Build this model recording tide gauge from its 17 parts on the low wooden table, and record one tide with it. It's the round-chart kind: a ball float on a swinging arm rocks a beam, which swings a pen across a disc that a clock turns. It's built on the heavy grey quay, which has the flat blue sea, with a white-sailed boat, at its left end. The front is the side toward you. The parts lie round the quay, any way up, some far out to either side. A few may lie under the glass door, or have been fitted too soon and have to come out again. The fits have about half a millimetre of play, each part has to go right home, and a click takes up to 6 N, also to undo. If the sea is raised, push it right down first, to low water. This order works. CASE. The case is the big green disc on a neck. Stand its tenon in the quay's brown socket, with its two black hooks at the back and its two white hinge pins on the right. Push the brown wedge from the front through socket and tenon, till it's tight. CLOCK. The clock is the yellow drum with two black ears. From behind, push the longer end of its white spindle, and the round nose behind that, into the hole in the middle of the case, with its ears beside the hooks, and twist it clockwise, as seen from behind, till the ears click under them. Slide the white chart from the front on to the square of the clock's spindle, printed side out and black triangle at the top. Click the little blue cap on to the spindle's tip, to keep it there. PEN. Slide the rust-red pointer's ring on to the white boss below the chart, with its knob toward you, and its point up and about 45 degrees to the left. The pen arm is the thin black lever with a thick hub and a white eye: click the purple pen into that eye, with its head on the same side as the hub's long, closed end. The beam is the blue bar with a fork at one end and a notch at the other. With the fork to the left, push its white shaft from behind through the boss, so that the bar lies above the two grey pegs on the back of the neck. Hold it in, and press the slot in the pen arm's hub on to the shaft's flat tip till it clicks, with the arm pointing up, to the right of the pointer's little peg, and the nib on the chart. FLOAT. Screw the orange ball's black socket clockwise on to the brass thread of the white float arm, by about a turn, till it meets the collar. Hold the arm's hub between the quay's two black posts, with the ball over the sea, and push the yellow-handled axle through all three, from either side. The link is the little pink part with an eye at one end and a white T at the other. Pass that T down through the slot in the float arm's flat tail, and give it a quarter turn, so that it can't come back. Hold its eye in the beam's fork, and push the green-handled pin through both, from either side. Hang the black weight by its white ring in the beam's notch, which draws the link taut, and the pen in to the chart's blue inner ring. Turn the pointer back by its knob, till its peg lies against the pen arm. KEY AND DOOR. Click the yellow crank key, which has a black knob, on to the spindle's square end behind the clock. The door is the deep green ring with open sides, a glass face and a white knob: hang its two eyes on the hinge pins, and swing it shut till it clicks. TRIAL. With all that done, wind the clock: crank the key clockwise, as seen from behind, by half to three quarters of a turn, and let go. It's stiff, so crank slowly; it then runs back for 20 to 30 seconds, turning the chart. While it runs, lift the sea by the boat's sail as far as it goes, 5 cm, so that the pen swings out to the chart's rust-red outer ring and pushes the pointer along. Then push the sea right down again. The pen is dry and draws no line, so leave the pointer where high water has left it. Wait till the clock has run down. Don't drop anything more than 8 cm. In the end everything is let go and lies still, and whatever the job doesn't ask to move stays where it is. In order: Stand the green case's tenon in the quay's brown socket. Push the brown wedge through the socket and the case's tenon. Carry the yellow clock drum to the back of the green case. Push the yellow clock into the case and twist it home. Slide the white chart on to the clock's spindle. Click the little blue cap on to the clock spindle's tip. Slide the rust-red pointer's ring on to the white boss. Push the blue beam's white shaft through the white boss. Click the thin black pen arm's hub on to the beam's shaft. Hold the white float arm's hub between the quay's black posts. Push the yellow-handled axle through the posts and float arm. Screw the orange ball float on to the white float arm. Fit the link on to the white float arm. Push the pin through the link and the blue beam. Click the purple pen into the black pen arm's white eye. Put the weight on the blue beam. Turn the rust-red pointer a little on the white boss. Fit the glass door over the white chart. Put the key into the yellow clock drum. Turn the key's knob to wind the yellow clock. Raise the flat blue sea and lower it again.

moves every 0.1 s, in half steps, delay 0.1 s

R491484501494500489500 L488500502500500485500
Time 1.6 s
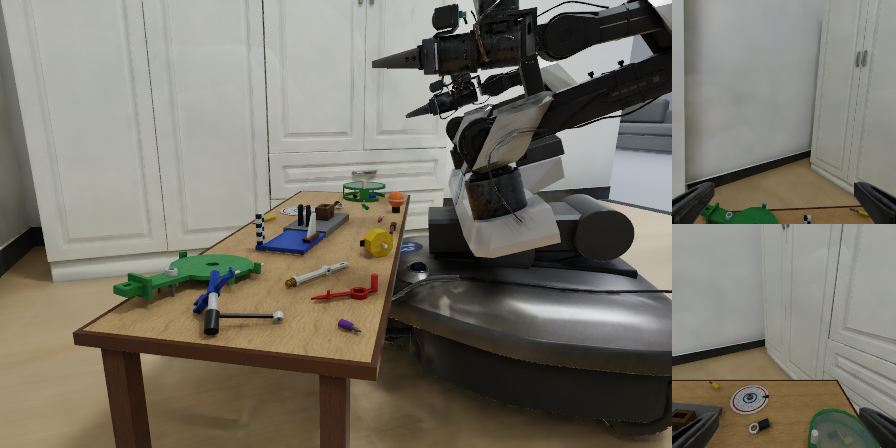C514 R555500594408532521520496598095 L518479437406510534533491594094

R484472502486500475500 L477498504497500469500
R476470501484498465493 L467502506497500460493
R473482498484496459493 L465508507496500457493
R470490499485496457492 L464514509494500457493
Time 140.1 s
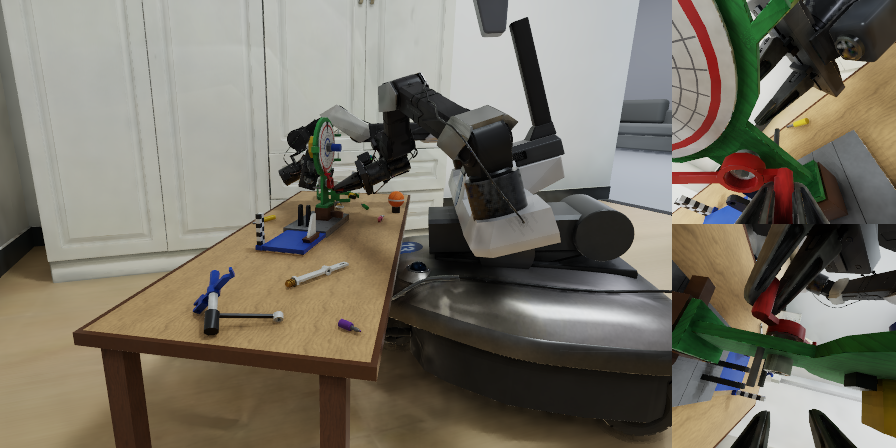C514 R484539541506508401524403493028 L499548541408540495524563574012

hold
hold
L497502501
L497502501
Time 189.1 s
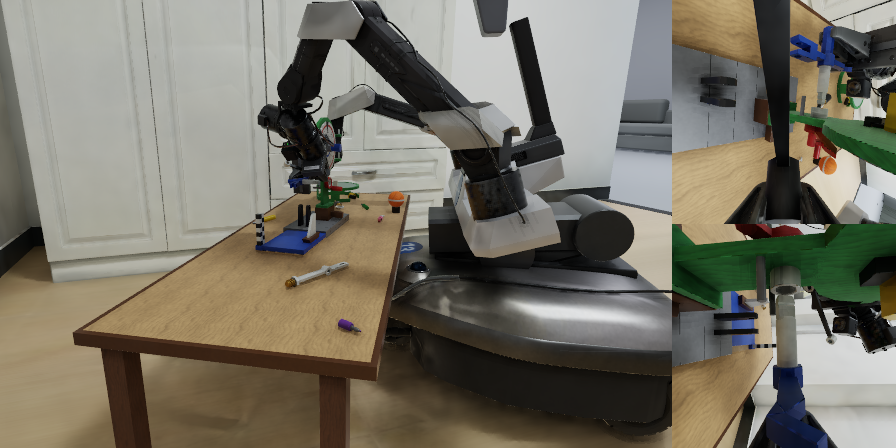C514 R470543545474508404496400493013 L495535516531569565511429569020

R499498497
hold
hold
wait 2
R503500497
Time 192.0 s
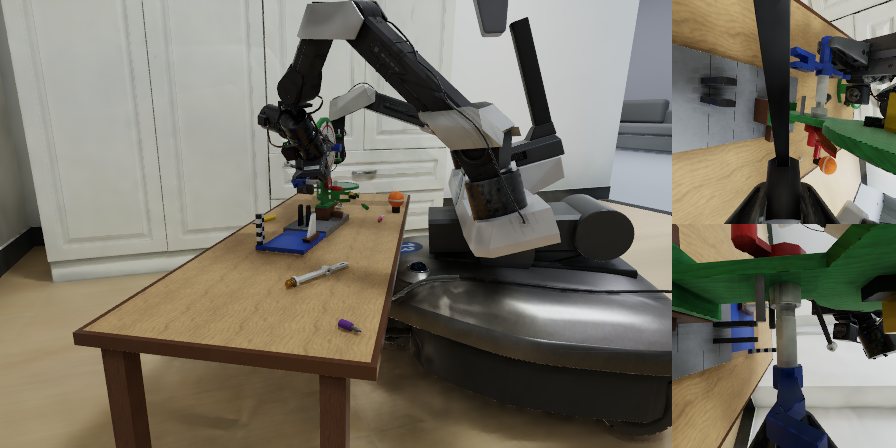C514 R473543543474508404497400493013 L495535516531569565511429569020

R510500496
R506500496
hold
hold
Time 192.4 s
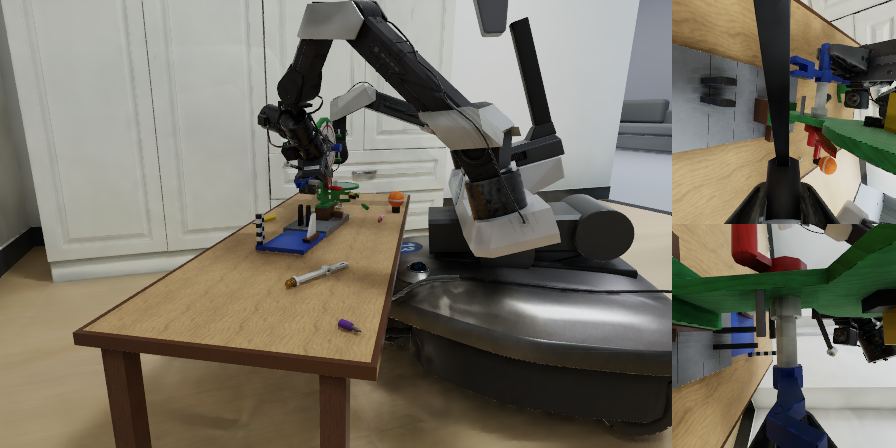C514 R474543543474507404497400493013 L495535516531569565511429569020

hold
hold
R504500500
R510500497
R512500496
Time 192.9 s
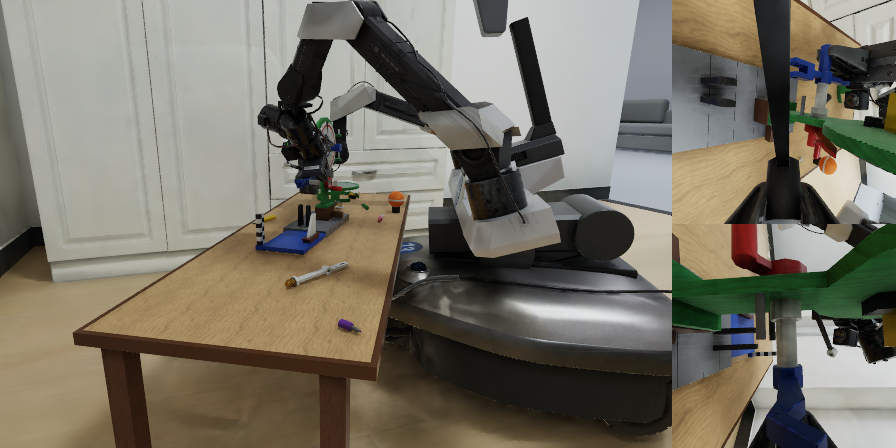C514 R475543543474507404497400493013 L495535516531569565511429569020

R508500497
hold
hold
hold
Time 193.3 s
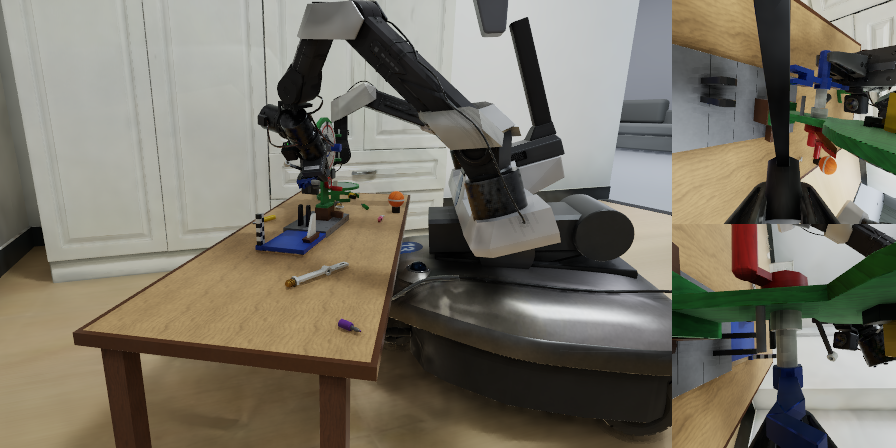C514 R476543542474507404497400493013 L495535516531569565511429569020

R505500498
R510500496
R512500496
R508500497
hold
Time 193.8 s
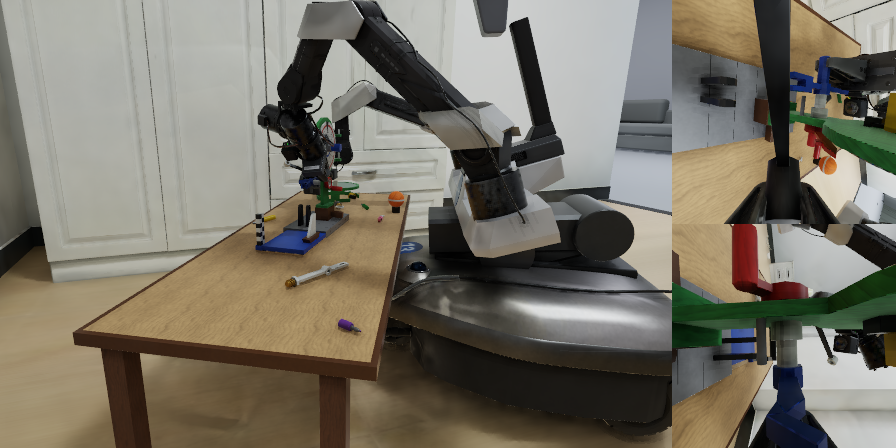C514 R478543542474507404497400493013 L495535516531569565511429569020

hold
hold
R505500498
R512500496
R513500494
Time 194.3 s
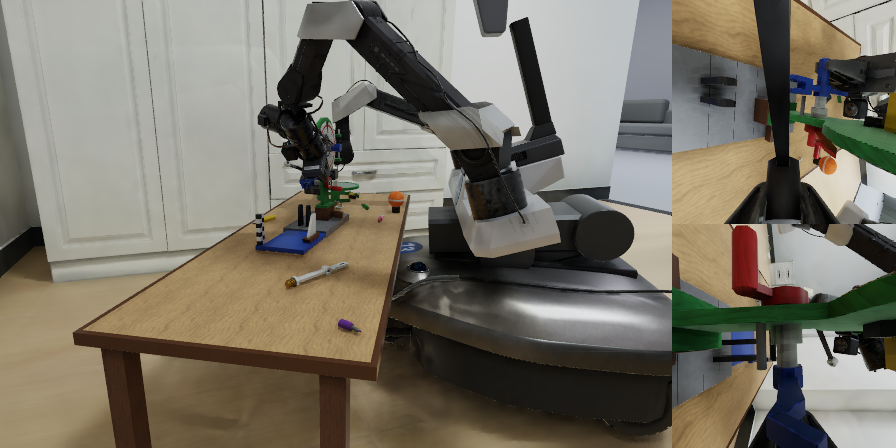C514 R478543542474507404497400493013 L495535516531569565511429569020

R508500497
hold
hold
hold
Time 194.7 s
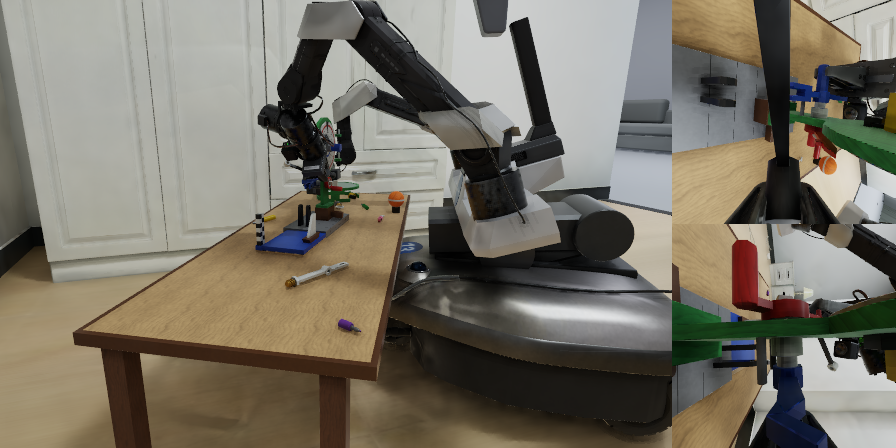C514 R480543541474508404497400493013 L495535516531569565511429569020

R505500498
R510500497
R512500496
R510500496
R505500498
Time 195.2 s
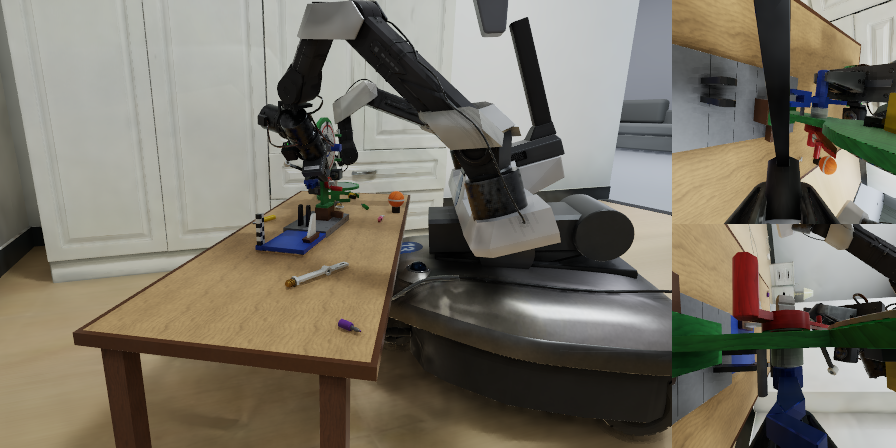C514 R481543541474508404497400493013 L495535516531569565511429569020

R503500497
hold
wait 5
L513494494499492514490
L526488489498484527490
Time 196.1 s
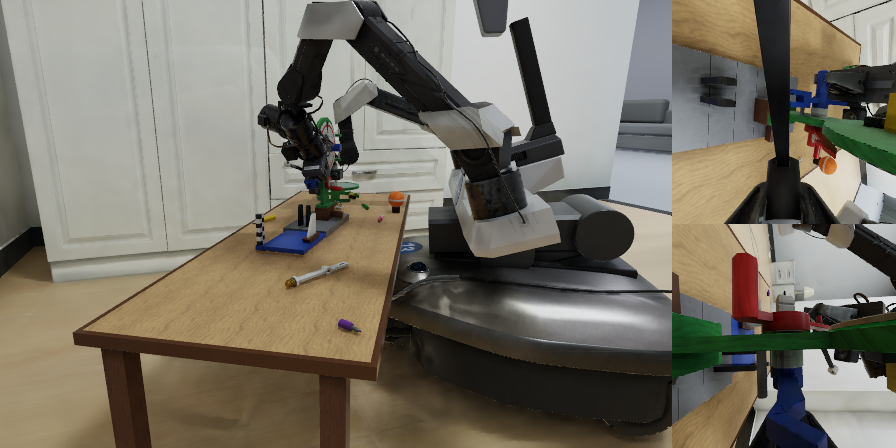C514 R481543541473508404497400493013 L495536516529570565512430570020

L540476490500484532490
L536470495501486535490
L536478501499486534490
L536486508500486532490
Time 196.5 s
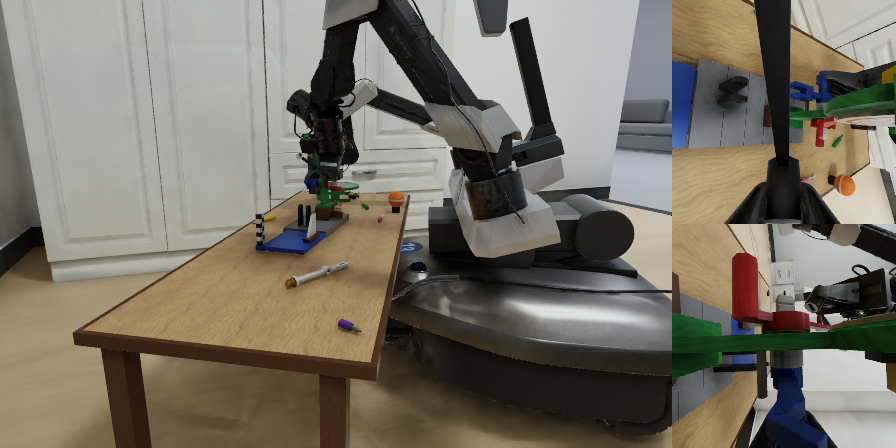C514 R481543541473508404497400493013 L500535514505576565518436574020

L533496520500486532490
L532506523499486530490
L529516535499488530490
L527526541497488529490
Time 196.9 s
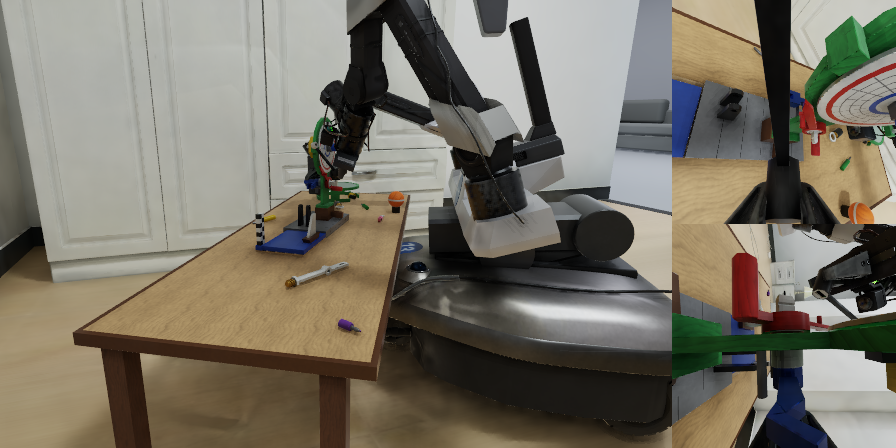C514 R481543541473508404497400493013 L504534517479575563523441578020

L524534553497488529490
L521536556496490526490
L519532540496494516490
L513528533497496512490
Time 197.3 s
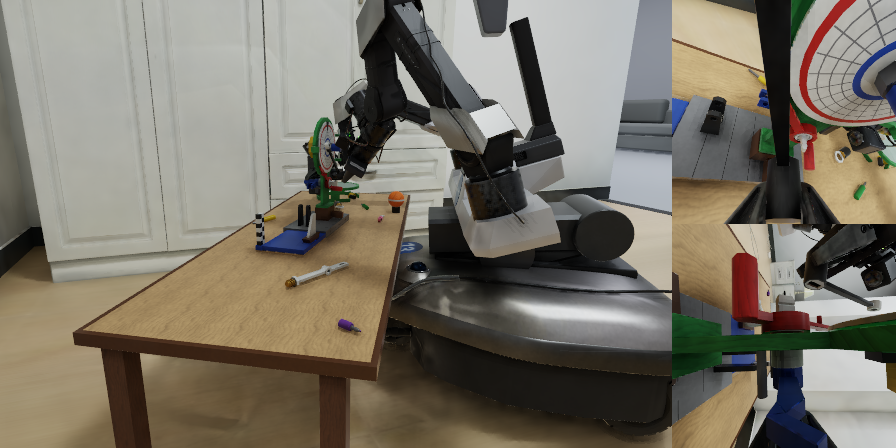C514 R481543541473508404497400493013 L506539526458570558527448581020

L505524530497494514490
L504520532499496513490
L507522526498498510490
L502516516497498507490
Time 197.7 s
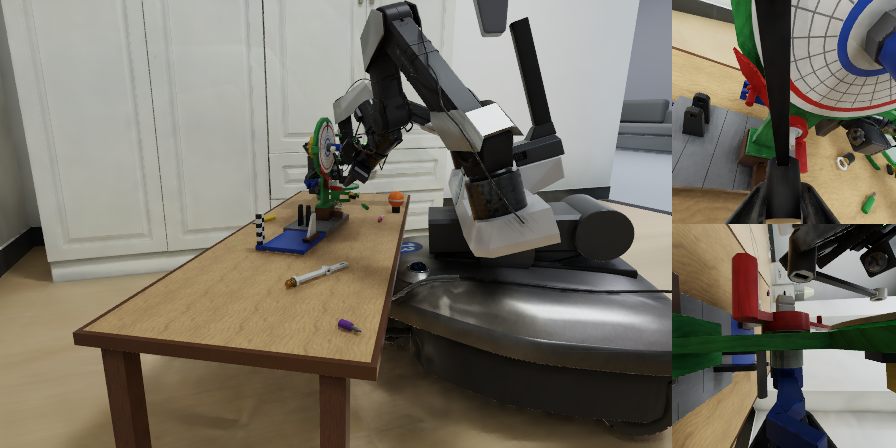C514 R481543541473508404497400493013 L506542531450566556528451583020

L499512513498498506490
L495508513
L494506515500498504490
L493506512
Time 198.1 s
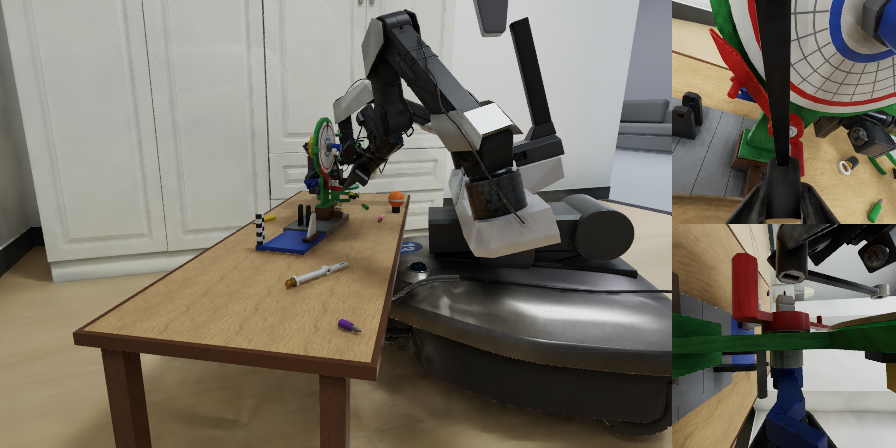C514 R481543541473508404497400493013 L506543534447565554528453584020

L494510510500498504490
L495506507
L499506504
hold
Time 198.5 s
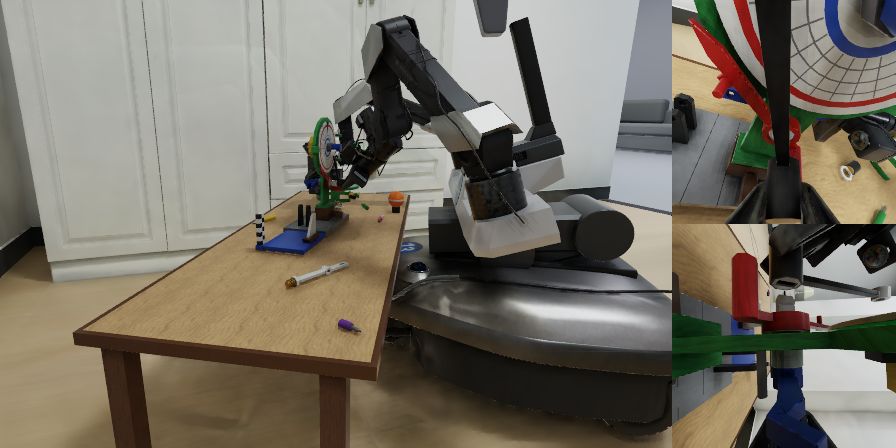C514 R481543541473508404497400493013 L505544536445563554528453584020

hold
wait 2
L494500500499498502490
L488502497499498504490
L488504497
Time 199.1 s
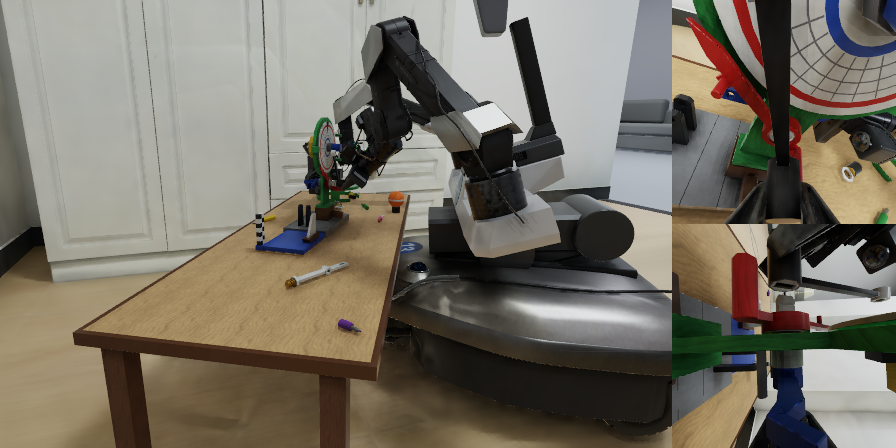C514 R481543541473508404497400493012 L504545536444563554528454584020

L493504495
L495502496
L496502499
L496502499
L497502497
L497502497
hold
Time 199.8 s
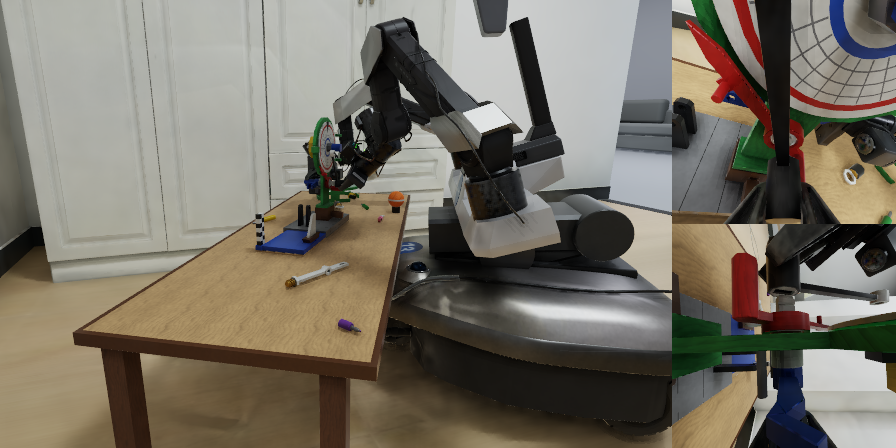C514 R481543541473508404497400493012 L504545536443563553529454584020

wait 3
L497500501
L496500505
L497502503498502499490
L497502501
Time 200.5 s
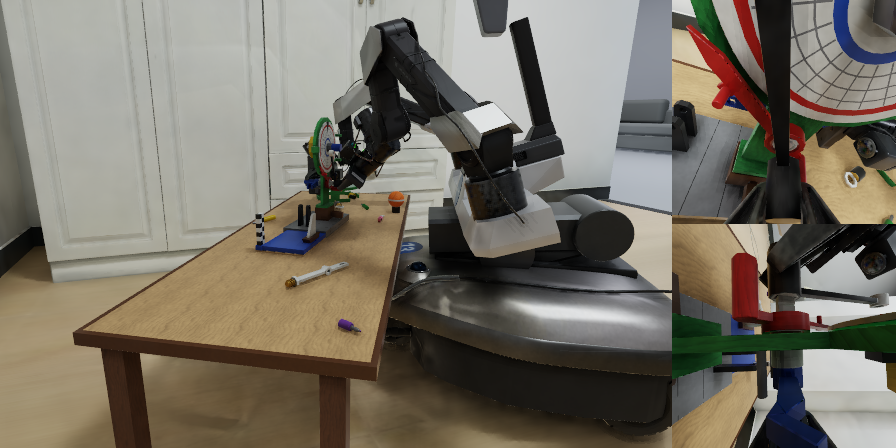C514 R481543541473508404497400493012 L503545536443563553529454584020

hold
L496500500497500501490
L496498500500500500490
L497496503
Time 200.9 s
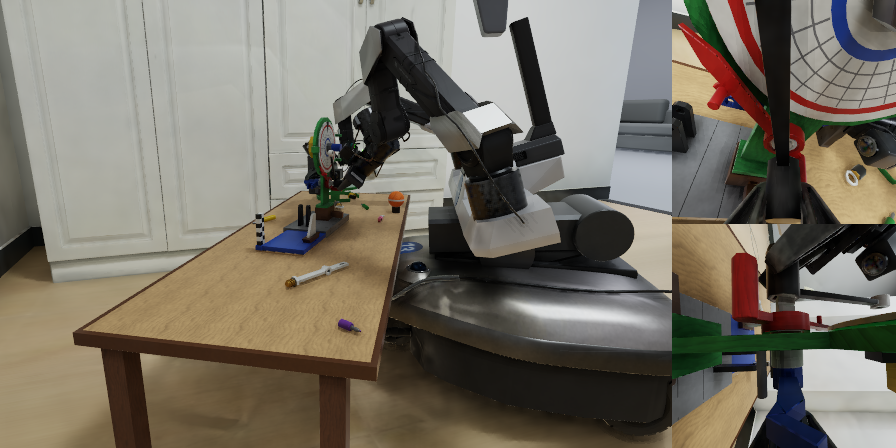C514 R481543541473508404497400493012 L503545536443563553529455584020

L497496501505498498490
L497498503505498498490
L497500503
L499502504505500498490
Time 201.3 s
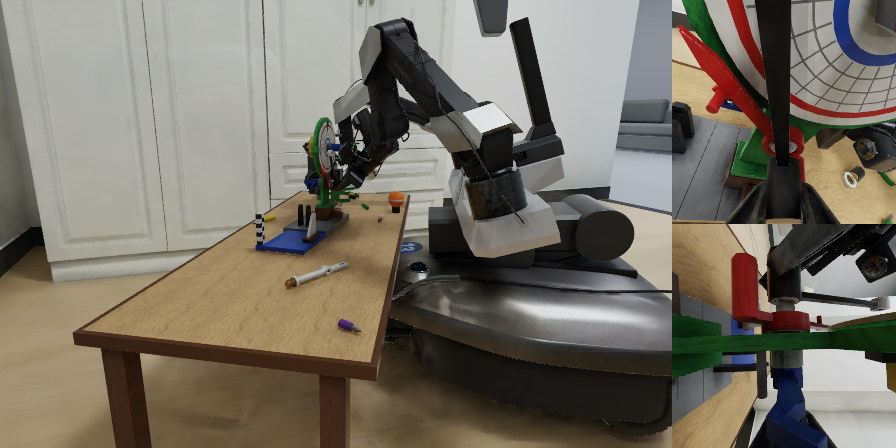C514 R481543541473508404497400493012 L502545536443563554529454584020

hold
L497502501501500498490
L496504500497500501490
L496502499496500500490
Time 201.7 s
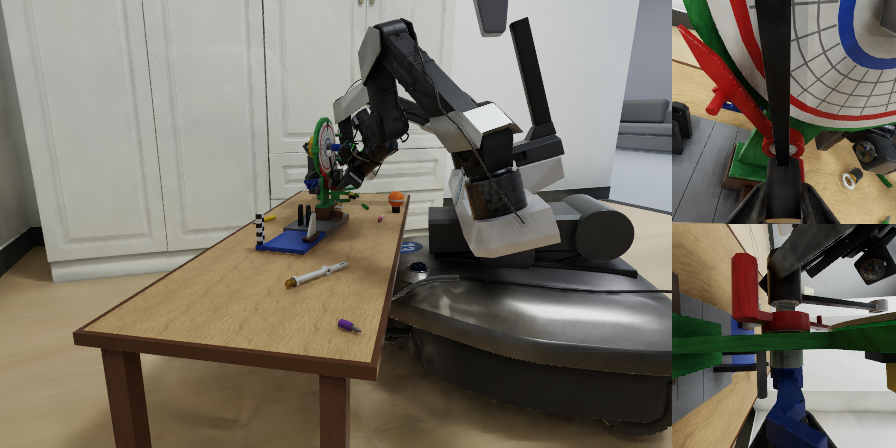C514 R481543541473508404497400493012 L502545537444562555529453583020

hold
L500500500
hold
hold
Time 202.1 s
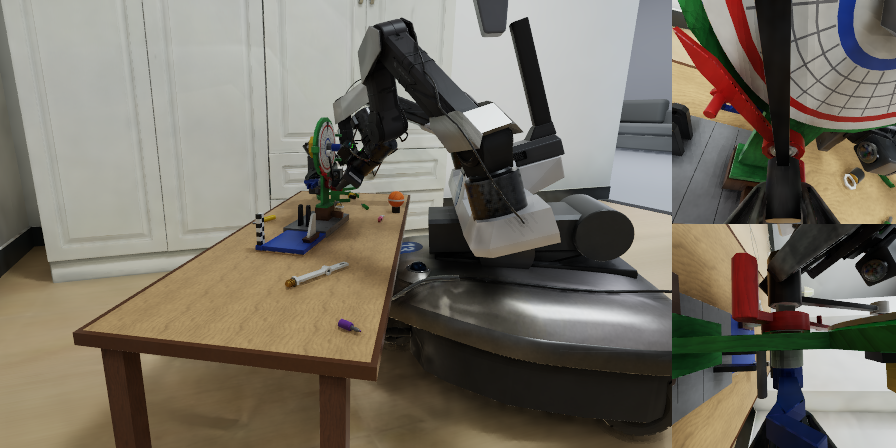C514 R481543541473508404497400493012 L501545537444563554529454584020

hold
hold
R504500500 L498502499497500501490
R507500499 L497504501
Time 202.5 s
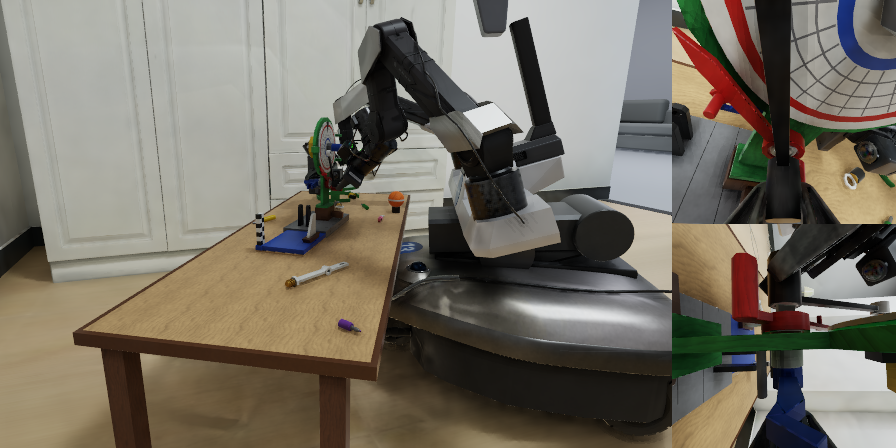C514 R481543541473508404497400493012 L501545537444563554529454584020

R507500499 L496504500
R507502499 L494502500497500503490
R507502499 L493500501
R505502498 L493500501500500500490
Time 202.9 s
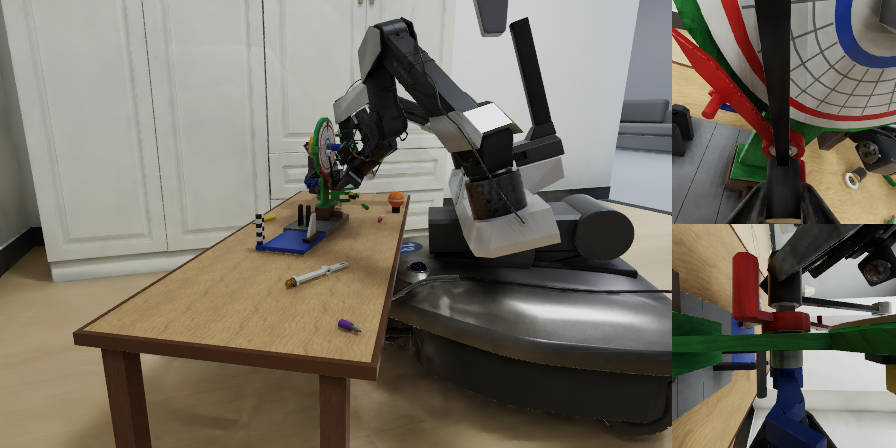C514 R481543541472508404498400492012 L501545537444563553529455585020

R505502498 L492498503504500500490
R507502499 L490498504507498499490
R507502499 L490500504507498499490
R507502499 L490500504507498499490
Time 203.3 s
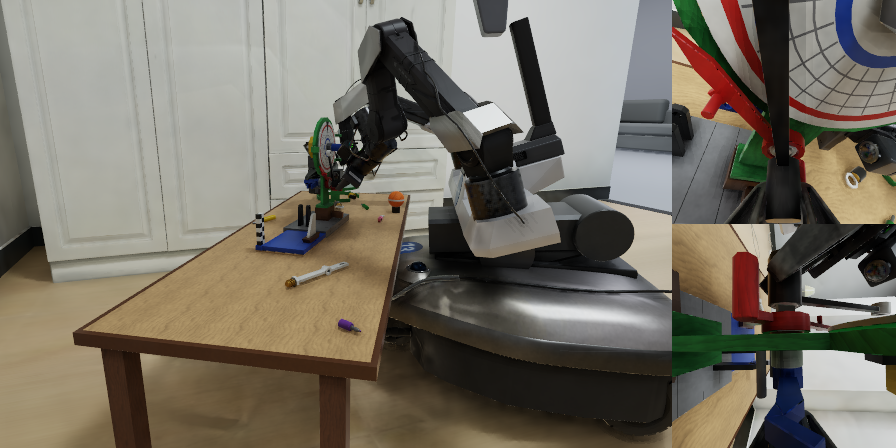C514 R481543541472508404498400492012 L501545537444563553529455584020

R507502499 L490502504
R505502498 L492502503
R505502498 L493502501497500501490
R505502498 L494504500
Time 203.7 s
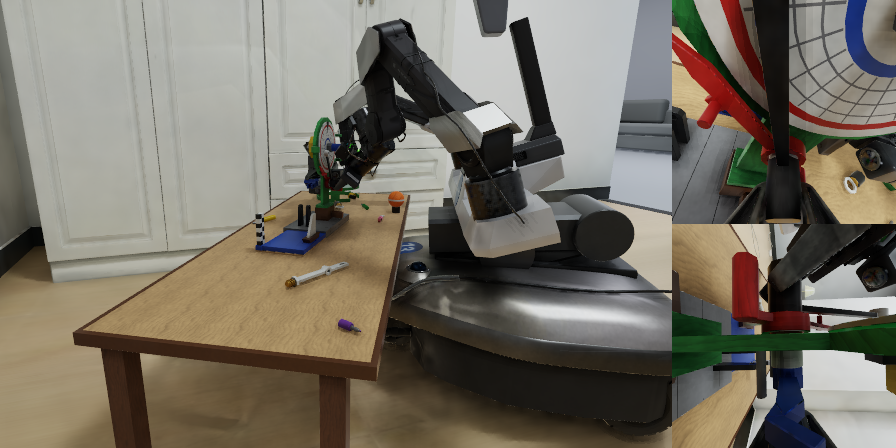C514 R481543541472508404498400492012 L500545537444562554529453584020

R505500498 L496502500
R505500498 L494500500
R507502499 L494500500
R507502499 L496500500
R505502498 L496500500
R505502498 L496500500
R505500498 L496500500
R505500498 L496500500
R507502499 L496500500
R505502498 L496500500
R505502498 L496502500
R507502499 L496502500
R507500499 L496500500
R505500498 L496502500
R507502499 L496500500
R499502502501500498490 L500500500
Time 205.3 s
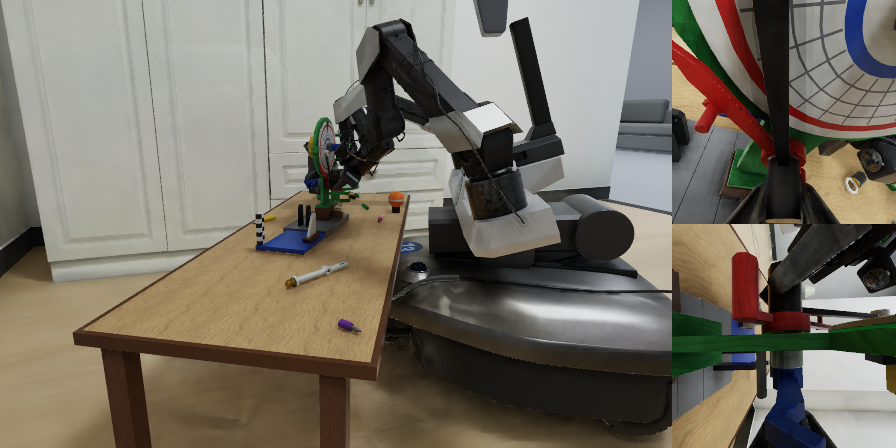C514 R481543541472508404498400492012 L500545537444563554529454584020

R494502504502502501490 L504500501
R494502504500502500514 L504500501500500500514
R496500505500502500509 L504502501498500499509
R493500506501502503506 L504500501500500500507
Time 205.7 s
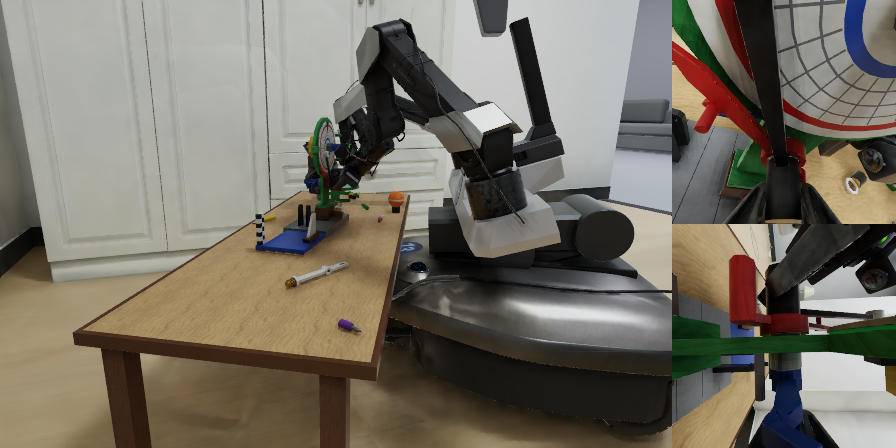C514 R482542540474507404497400493018 L500545537444563554529454584025

R485504516506508502500 L504498501
R484506519506508502500 L504500500
R484504519504508501500 L504500500
R487502516503508503500 L504500500
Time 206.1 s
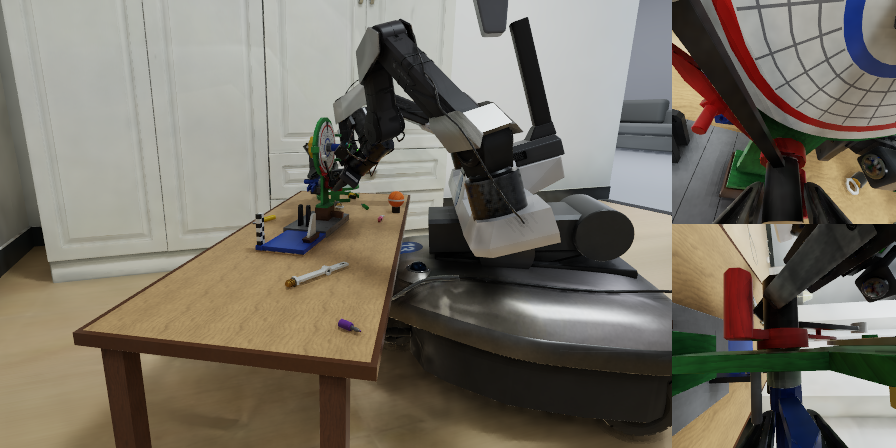C514 R483543539475507403497400493021 L500545537444563554529454584029

R488502513503506503500
R499502530500504496500 L517480485
R507500548499506491500 L532462470
R499504551498514484500 L528460457499510502500
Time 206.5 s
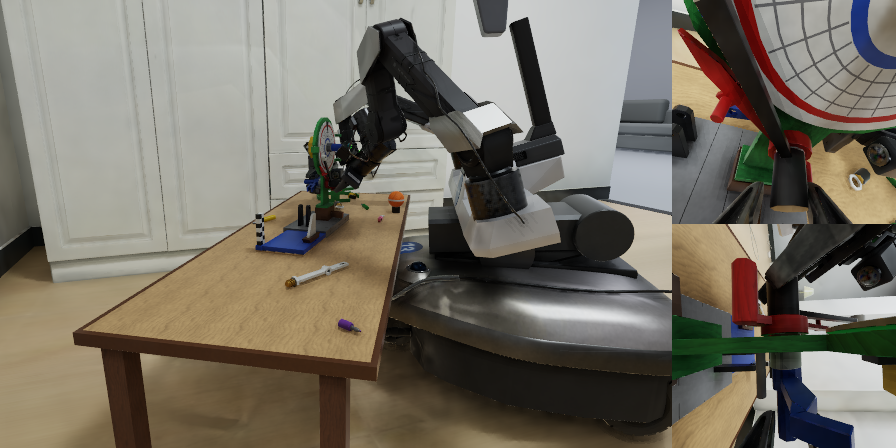C514 R482543542472508404496400493021 L502545535444564553529455585029

R489506543495520474500 L511468451496518505500
R483510532496524473500 L492486439491528505500
R482514523495524470500 L477496433489532506500
R484514519495522470500 L469502427489530506500
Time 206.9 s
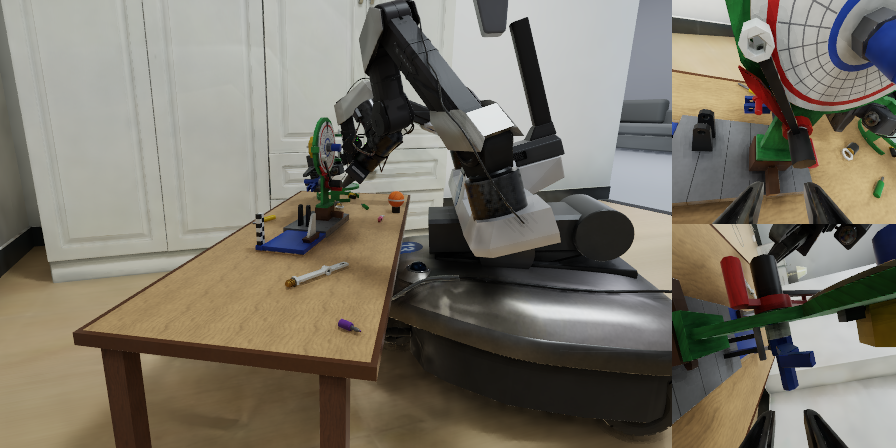C514 R479543550461511408477403498021 L505541526452565559545461580029

R484514517494522472500 L469502427489530506500
R484512517492522471500 L471504426488530508500
R483508517494522472500 L472506424486530507500
R486510514495522470500 L472508424487530506500
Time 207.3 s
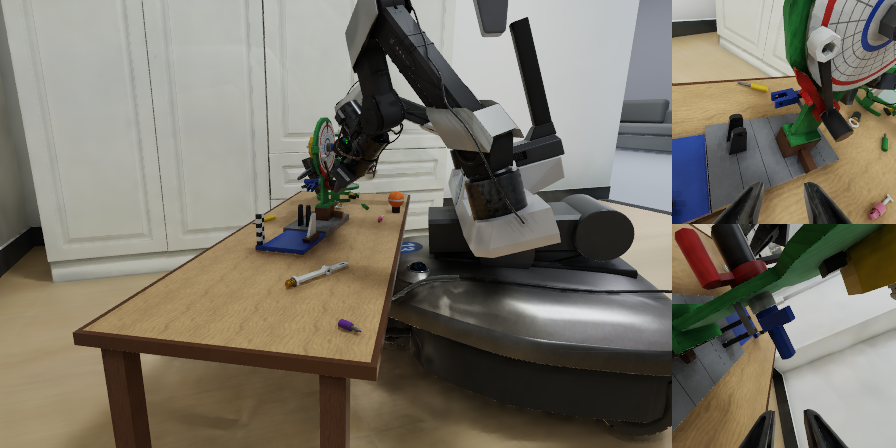C514 R475546553450516415457410508021 L502543513464569563566470569029

R487510510494522467500 L470508424487530506500
R486508507493522469500 L470506425486530507500
R484508507492522471500 L470506425486530507500
R486508503492520471500 L469504427489530506500
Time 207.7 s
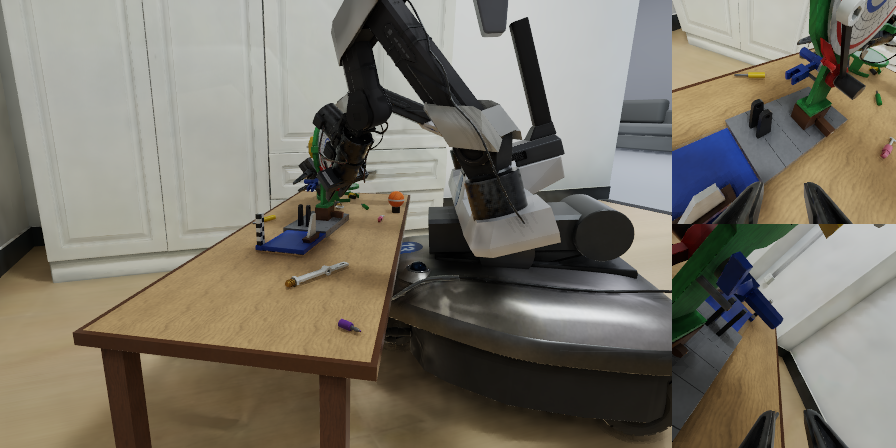C514 R472549556441525423440423520021 L499546499478574564583480552029

R486510503495520470500 L466504428489530506500
R484508502494520472505 L467506426488528508500
R483504500493522474505 L469506427486528507500
R486506499494522472500 L471508426486530507495
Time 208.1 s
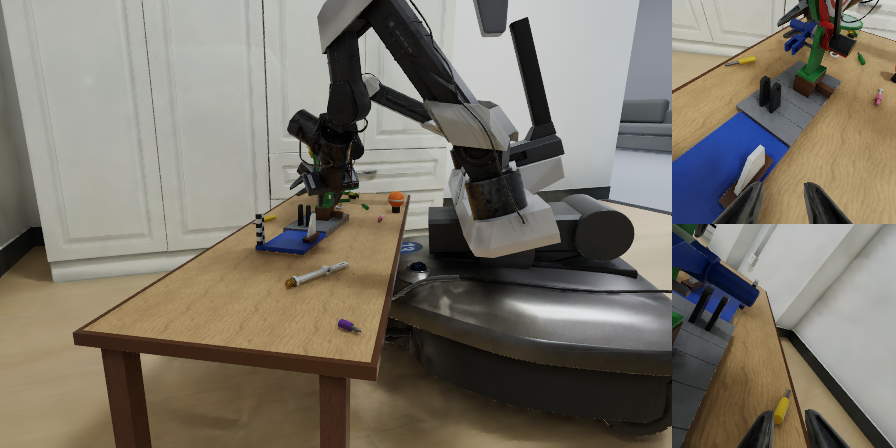C514 R470553558437536431428439534024 L495548486490578561595488530029

R486508497492520471500 L471506428487530506495
R484506496491520473500 L473510427487530506500
R484508496493520474500 L473512427487530506500
R488512493494520472500 L476514426485530505500
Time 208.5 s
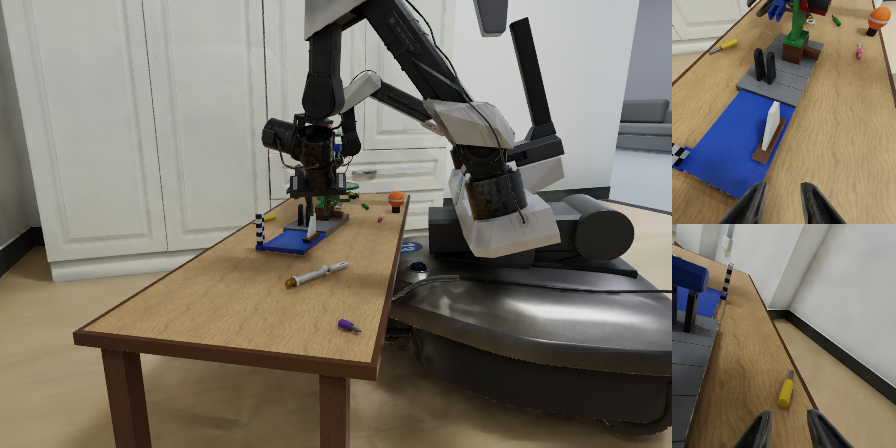C514 R467556559436547439423458549025 L491549472500583555600496505024

R487512490494520472500 L476514426484530502500
R487510490492522471500 L478514426486530503500
R487510488492522471500 L476514426485530505500
R489514489494520472500 L480514425483530504500
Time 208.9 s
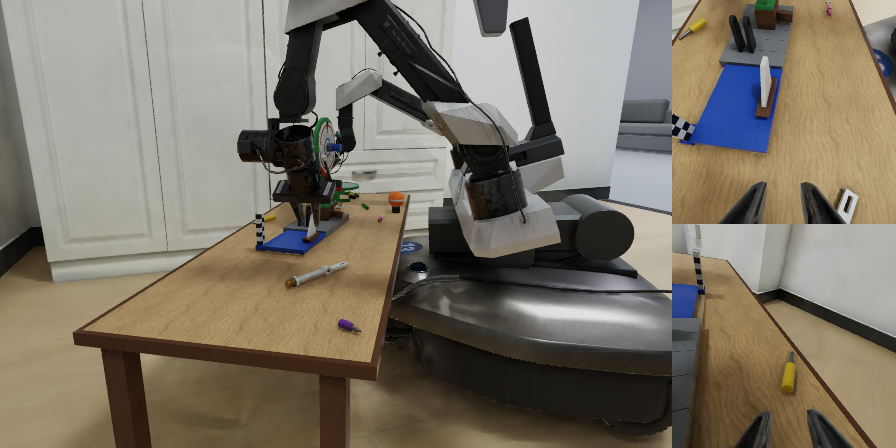C514 R465560559438558447425478563025 L487552459509589545598500480024

R490516487494520472500 L480512427485532505500
R490518487493520469500 L479514429486532503500
R490518487493520469500 L480514427486530503500
R493514491496512483500 L488510454493516501500
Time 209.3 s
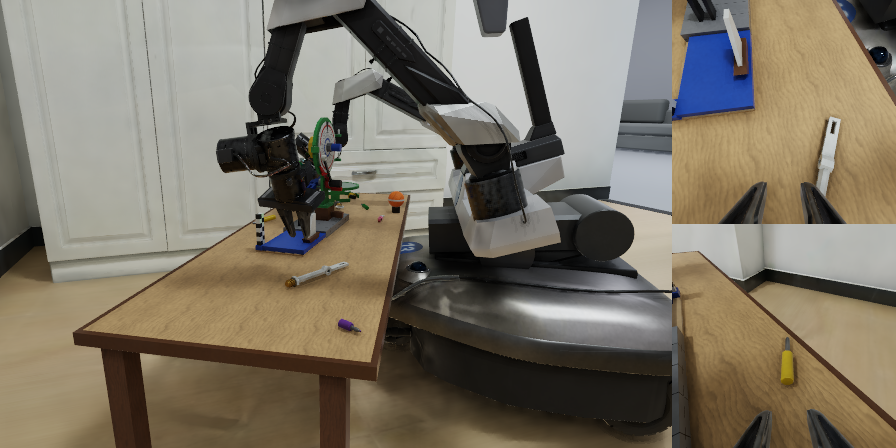C514 R464563558445569453433497575025 L483554445514593533590502456024

R497506492 L490508460493514501500
R500504496 L489506457492522503500
R499502497 L485506455490520503500
L491506473495508502500
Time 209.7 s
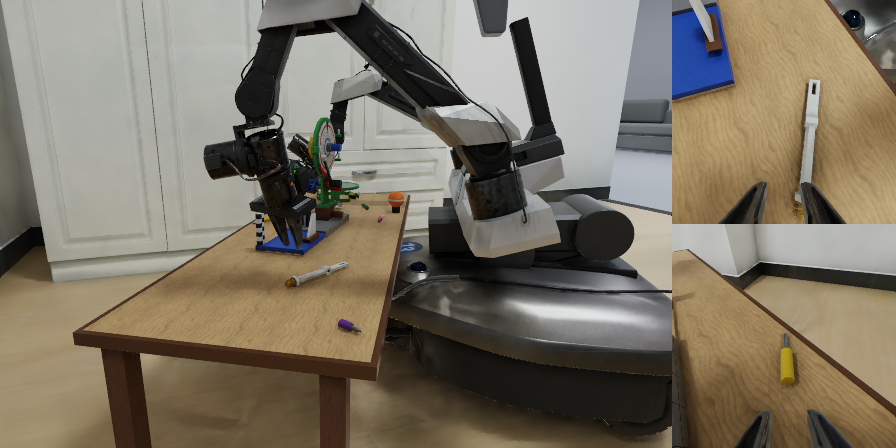C514 R463564557447571454436501577025 L481556437516595525582501443024

L496504479497508501500
L496504477496510500500
L494504476495508502500
L495504481497508501500
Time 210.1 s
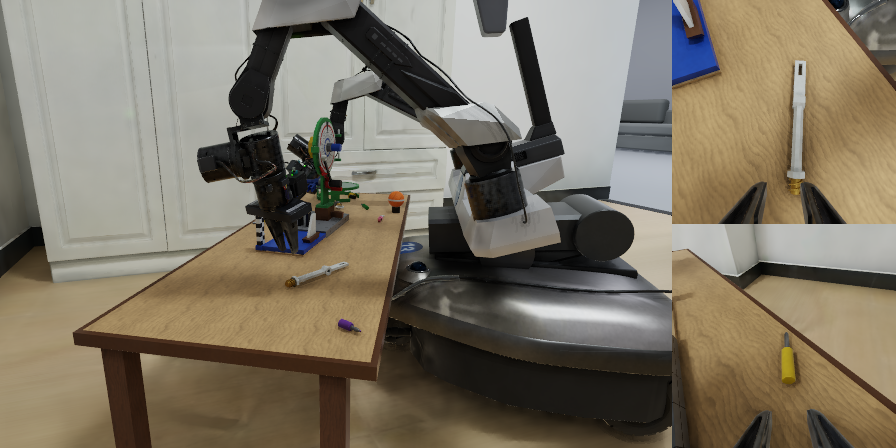C514 R463565557447571454436501577025 L479557432517596521578500437024

L495502481497508501500
L495502481496508500500
L497502481496506500500
L495502485497506501500
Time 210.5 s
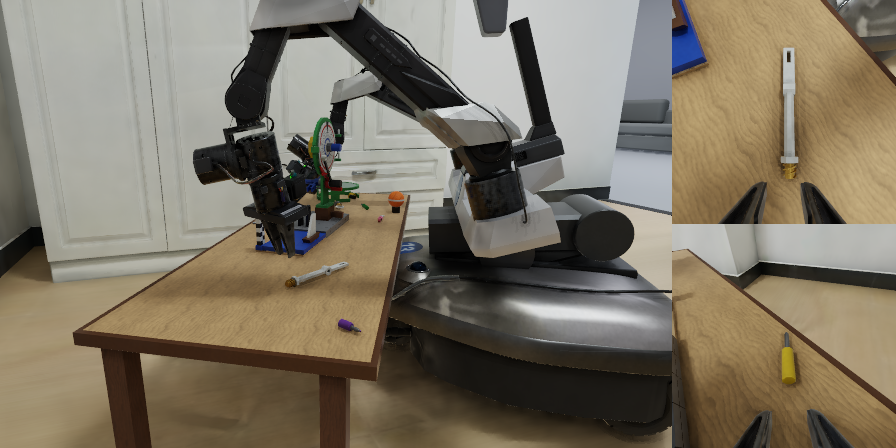C514 R463565557447571454436501577025 L478557429517597517574499432024

L497500490
L500500496
hold
hold
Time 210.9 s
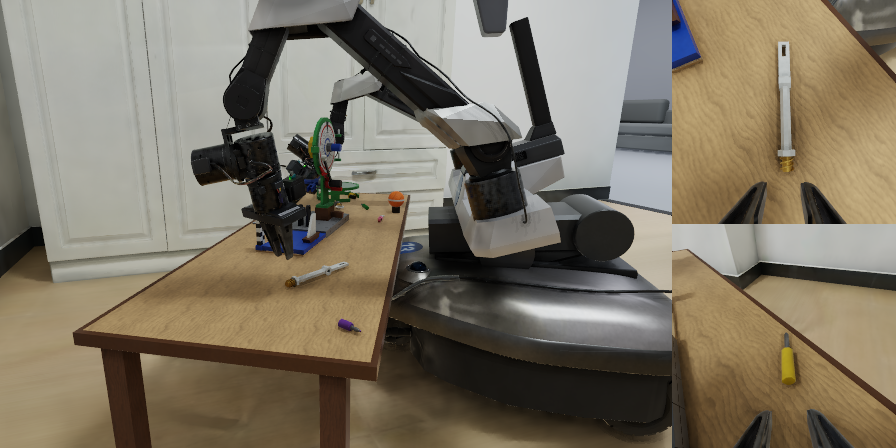C514 R463565557447571454436501577025 L478557428517597516572499431024

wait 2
L511520511502498501500
L522538522
L527544528503500497500
L520530525
L514526519
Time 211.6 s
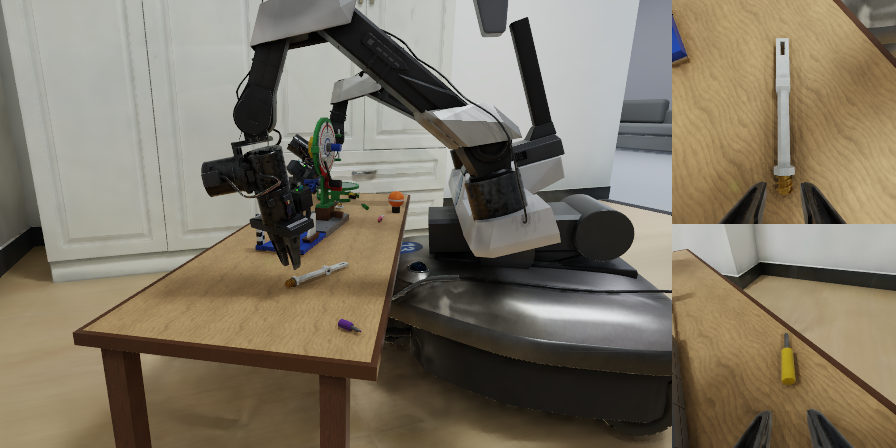C514 R463565557447571454436501577025 L481563430517597517573499431024

L511524515
L512524513
L510520513
L508518512503500499500
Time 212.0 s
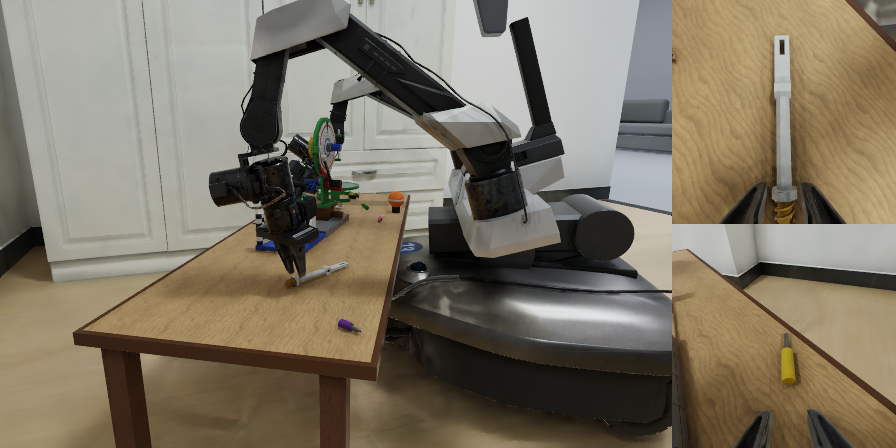C514 R463565557447571454436501577025 L483567432517597517573500431024

L505510509
L506510507
L503514508
L505516509
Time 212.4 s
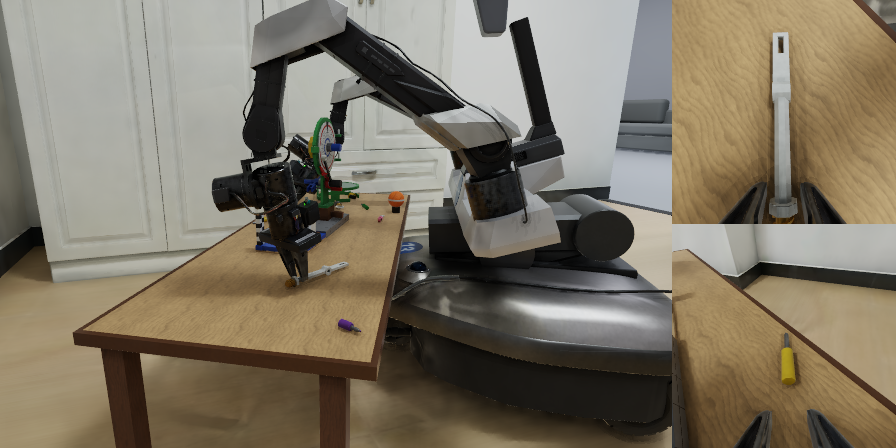C514 R463565557447571454436501577025 L484570433517597518573500431024

L505514509
L504508506502498501475
L500504506502498501475
L500500504500500500488
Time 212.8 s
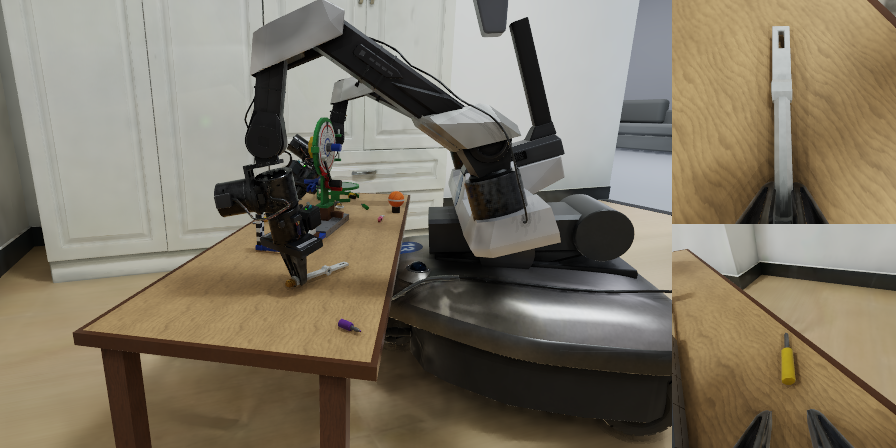C514 R463565557447571454436501577025 L484572433517597518573500431011

L500500504500500500490
L500500504500500500490
L500500504500500500490
L500500504
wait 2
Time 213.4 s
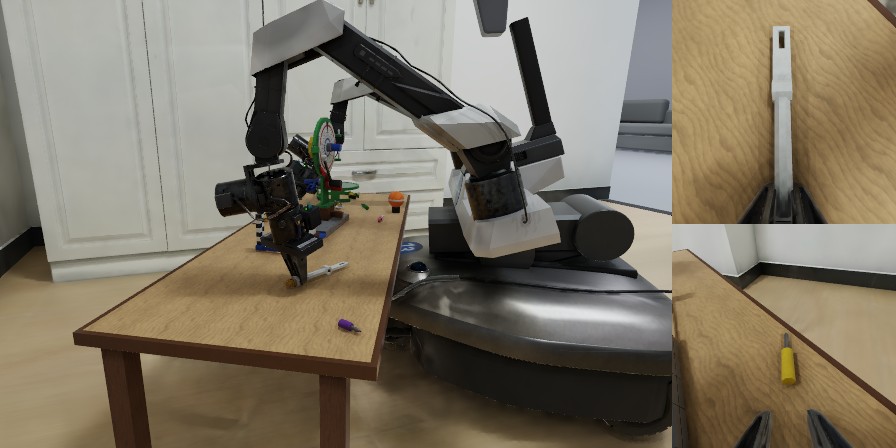C514 R463565557447571454436501577025 L484572434517597518573500432011

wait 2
R498498499 L500490500
R497496501501498503500 L498482499
R497496501 L499480497
L497480497
R499496502 L497480497
